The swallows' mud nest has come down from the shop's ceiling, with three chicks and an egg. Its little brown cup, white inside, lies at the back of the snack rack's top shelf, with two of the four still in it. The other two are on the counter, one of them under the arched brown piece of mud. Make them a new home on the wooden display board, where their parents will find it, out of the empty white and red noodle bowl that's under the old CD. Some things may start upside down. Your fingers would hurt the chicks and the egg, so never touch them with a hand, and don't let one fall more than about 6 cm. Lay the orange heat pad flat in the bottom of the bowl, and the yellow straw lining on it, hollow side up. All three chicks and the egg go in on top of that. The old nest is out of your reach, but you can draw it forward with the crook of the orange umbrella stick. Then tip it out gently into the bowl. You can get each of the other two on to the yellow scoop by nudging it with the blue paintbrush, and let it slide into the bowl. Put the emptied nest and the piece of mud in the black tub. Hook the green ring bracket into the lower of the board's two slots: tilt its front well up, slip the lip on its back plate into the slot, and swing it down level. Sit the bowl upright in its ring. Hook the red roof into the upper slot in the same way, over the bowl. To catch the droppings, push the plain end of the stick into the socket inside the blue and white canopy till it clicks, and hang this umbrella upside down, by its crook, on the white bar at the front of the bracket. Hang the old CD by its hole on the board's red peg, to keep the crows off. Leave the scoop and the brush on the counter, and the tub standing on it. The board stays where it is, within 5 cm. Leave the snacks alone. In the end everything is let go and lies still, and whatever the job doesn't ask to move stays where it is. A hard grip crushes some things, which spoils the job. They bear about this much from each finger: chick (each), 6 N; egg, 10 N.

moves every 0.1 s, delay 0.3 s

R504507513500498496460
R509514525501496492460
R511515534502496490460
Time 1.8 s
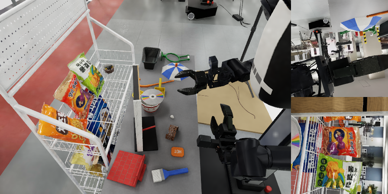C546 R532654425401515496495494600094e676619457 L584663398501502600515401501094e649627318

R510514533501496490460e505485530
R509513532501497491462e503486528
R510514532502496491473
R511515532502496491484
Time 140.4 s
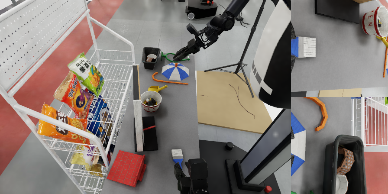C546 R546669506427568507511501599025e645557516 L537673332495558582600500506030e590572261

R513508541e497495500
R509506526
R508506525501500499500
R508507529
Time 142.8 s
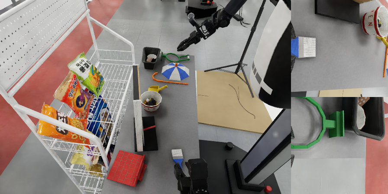C546 R557678548428569506509500600025e642562517 L537673332495558582600500506030e590572261

hold
R494507500
R488513501
R485515500
R487511503
R489508503
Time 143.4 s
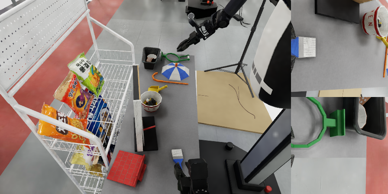C546 R555681548428569506509501600025e641564516 L537673332495558582600500506030e590572261

R491506503
R493503502
R494502502
R494503501
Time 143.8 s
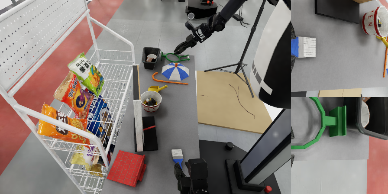C546 R551686549428569506509500600025e637569516 L537673332495558582600500506030e590572261

R493504501
R493504501
R494503502
R496501501501500500475
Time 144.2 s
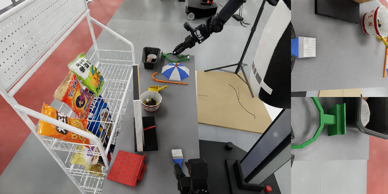C546 R549687549428569506509500600025e636571516 L537673332495558582600500506030e590572261

R498500501501500500475
R498499500500500500483
R498499500500500500495
R498499500500500500495
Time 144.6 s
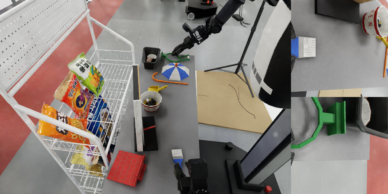C546 R548688549428569507509500600006e634573515 L537673332495558582600500506030e590572261

R498499500500500500495
hold
hold
hold
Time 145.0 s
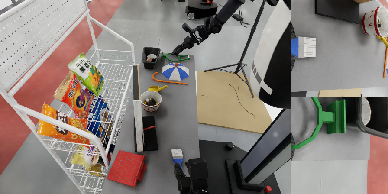C546 R548688549428569507509500600006e635572516 L537673332495558582600500506030e591572261

hold
R501487500 L503497514501501507500
R502475500 L505494528501501514500
R500465498 L509492533502502514500
R499464492 L508492530501502512500
R498464488499499500495 L507493528501502512500
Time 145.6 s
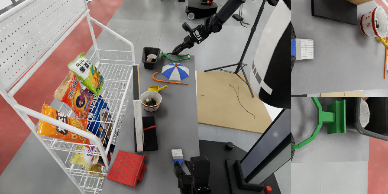C546 R549684549428570507509500600006e637569516 L537673337489557582599511506030e591572261

R498474478500499498495 L507492528501502512500
R496483468500500497495 L506492528501501512500
R494489459498499496495 L507492528501501512500
R496492475 L505496517501501507500
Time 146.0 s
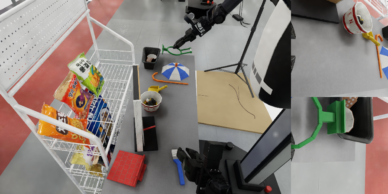C546 R549671546430571508509498600006e643558516 L539670348481553582596529504030e593572260

R496494476500499498495 L506496517501502507500
R498497470500500497495 L505495523500502510500
R495495459499499497495 L508493530501502511500
R497496474 L506495521501501507500e500506501
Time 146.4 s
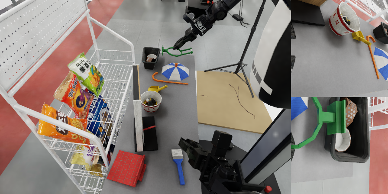C546 R548668534433574507509499600006e646554516 L541668356474550583591542503030e593572260

R497496475499499498495 L507496520501502507500e500507502
R498496471500500496495 L506495523501501510500
R495495461499499496495 L508494528501502511500
R495496473 L507495521501502507500
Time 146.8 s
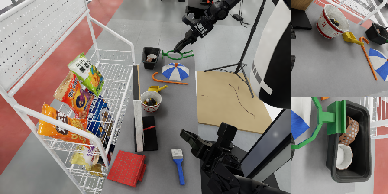C546 R547667522436577506508498600006e647552516 L542665365469546583584554502030e592573261

R496497473499499498495 L506495520501502507500
R498497469500500496495 L506495523501501510500
R495495459499499496495 L509493530501502512500
R496496473 L508496520501502507500
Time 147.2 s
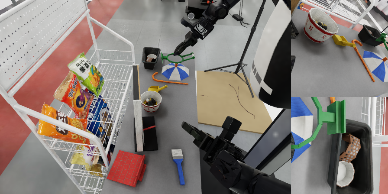C546 R546666511440580506508498600006e646552516 L543664373464541584576565501030e590576262

R496496473499499498495 L508495520501502506500
R498497469500500497495 L505495523501501510500
R495495458499498497495 L510492531502503512500
R497497473 L508496521501502507500e496513507
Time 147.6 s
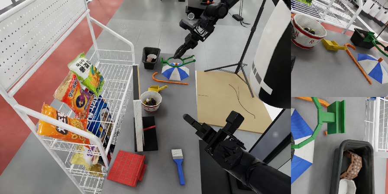C546 R546665500444583507508497600006e644554516 L545662381460535584566575500030e586579265

R496496475499499498495 L507496520501501506500e497514507
R498497470500500496495 L506496523500501510500
R495496459499499496495 L510493530501502511500
R496497473 L508495521501502506500
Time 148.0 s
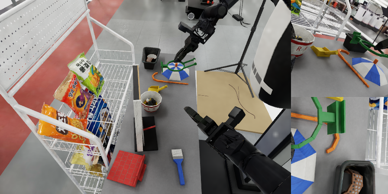C546 R545664488447585506507497600006e640558517 L546660389457529585555583500030e583584269

R497496475499499498495 L508495520501502507500
R498497470500500496495 L505495523501501511500
R495495459499498496495 L510493530502502511500
R496497473 L509497520501502506500
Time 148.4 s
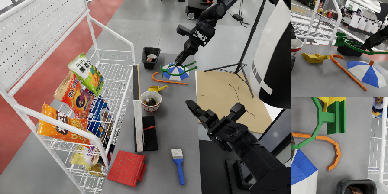C546 R544662477452587506507497600006e634563517 L548657398454523586543590499030e580589274

R497497476499499498495 L507497518501502506500
R498497471500500497495 L505497519500501509500
R496496465499499497495e480526493 L508496522501501508500e499518515
R497497473e485523493 L508498517501501505500e501514511
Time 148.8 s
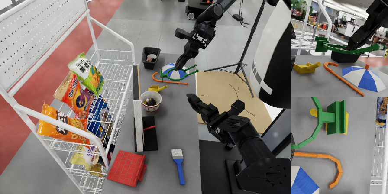C546 R543661465456589505505497600006e627569516 L550655406453516587531595499030e577595279

R498499480499500498495 L503501508
R500500484500500497495 L501501503
R498499485
R498499489
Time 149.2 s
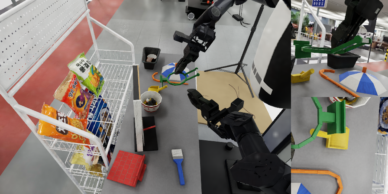C546 R542660453459591504504497600006e621576513 L552654413453511588523597500030e576599283

R499499490499500499495
R500500491
R500500492500500498495
R500500493
